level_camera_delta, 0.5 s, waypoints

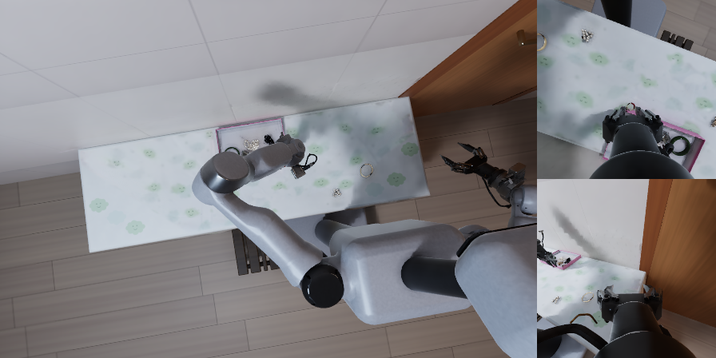R 712 1054 197, -45 62 65, 84 3 54, 88. L 76 1222 167, -1 100 0, -86 -1 -51, 27. Camera 1284, 0 100 8, 100 0 0

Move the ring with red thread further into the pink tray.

L329485599511488506496
